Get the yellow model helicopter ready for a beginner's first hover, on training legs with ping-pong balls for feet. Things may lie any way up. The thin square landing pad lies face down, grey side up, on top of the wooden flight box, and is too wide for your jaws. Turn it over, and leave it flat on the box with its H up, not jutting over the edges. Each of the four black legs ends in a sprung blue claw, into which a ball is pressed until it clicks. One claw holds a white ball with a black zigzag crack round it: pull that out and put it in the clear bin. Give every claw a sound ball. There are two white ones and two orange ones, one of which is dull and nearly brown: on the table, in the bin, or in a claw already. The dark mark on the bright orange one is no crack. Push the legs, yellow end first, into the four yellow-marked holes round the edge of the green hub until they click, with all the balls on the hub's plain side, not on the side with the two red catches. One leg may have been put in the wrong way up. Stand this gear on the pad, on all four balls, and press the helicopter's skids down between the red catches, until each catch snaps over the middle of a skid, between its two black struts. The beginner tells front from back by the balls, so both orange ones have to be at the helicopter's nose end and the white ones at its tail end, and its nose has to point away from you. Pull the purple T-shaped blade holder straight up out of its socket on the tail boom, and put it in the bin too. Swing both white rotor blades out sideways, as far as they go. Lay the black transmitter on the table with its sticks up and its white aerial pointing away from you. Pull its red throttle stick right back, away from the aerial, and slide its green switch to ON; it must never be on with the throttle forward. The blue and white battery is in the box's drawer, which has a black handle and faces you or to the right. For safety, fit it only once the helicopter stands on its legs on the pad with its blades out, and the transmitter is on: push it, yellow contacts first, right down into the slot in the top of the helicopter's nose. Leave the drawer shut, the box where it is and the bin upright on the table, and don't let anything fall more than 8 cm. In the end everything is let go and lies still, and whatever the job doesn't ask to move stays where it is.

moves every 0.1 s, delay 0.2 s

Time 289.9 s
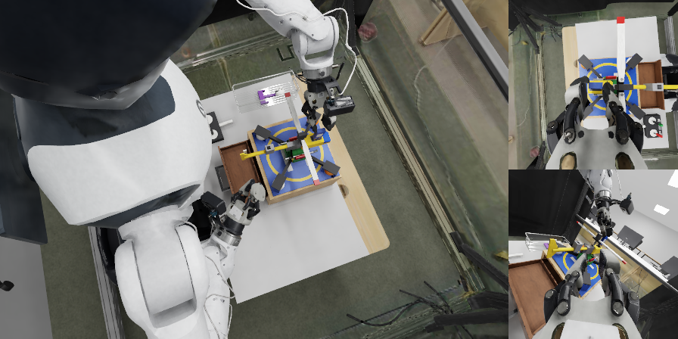C574 R503695297549483586573455449020e477653182 L550693334519571433403502475024e473620413

R489516496499503519500
R488517495499503519500
R488517495499504519500e487495496
R487517495499504519500e487495496
R488517494500504519500
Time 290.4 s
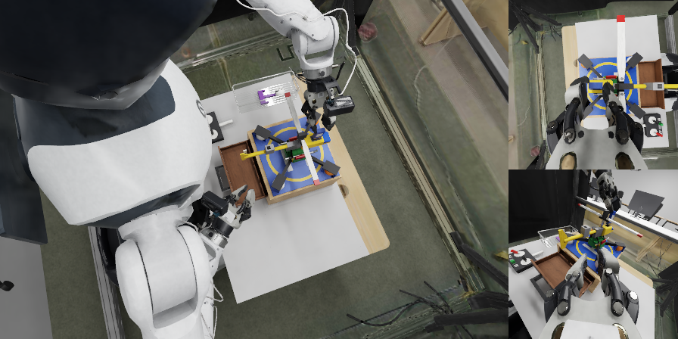C574 R498704294557503582581481445020e472652181 L550693335519571433403502475024e473619413

R488517495500503519500
R488517495500503519492
R488517495500503519492
R487517494500503519495 Le502493499
R487517494500503519500 Le502493499
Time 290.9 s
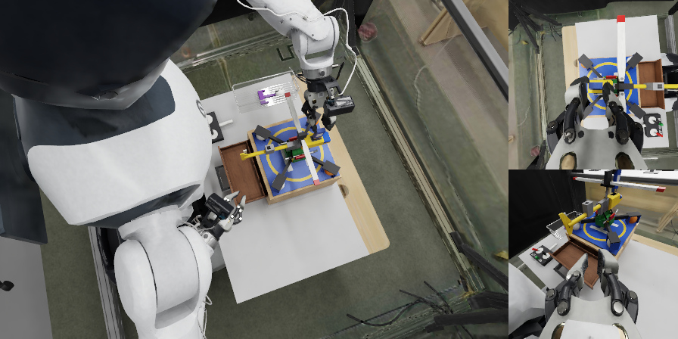C574 R492713292557524578579509439013e469650179 L550693334519571433403502475024e474619413

R487518495500503519500
R488518495500503519500
R488517495501504519500
R488517494501504518500
R488518495501503518500
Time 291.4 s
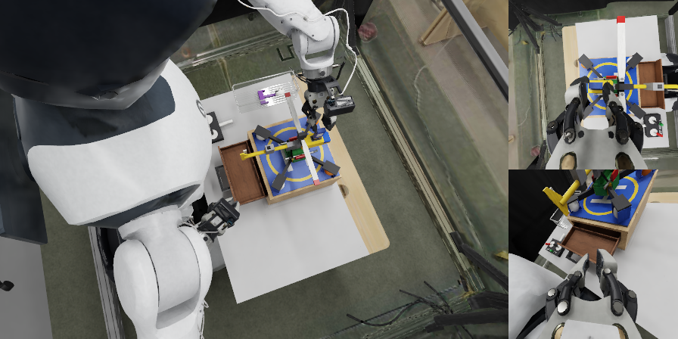C574 R485722289550543575567536435012e469648179 L550693334519571433403502475024e474618412

R488519495501503518500
R489519494501504518495
R489519494502504518495
R494511496501502510500
R496511496500502509500e495499500
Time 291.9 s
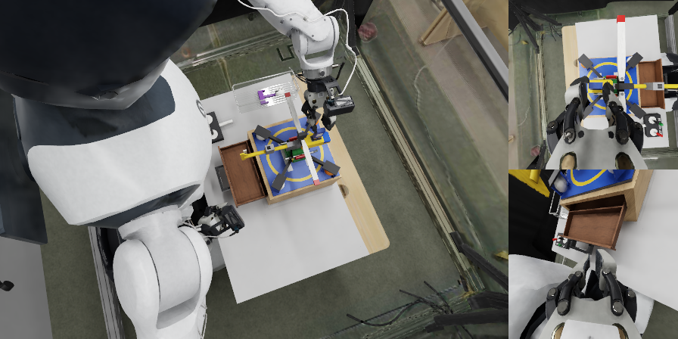C574 R478731287538555574545559433006e469647178 L550693335519571433403502475024e474617412

R494513496501503512500e495500500
R495512496501503511500 Le501494499
R497507498501502506500 Le502493499
R499506499501502504495
R498507499501502506495
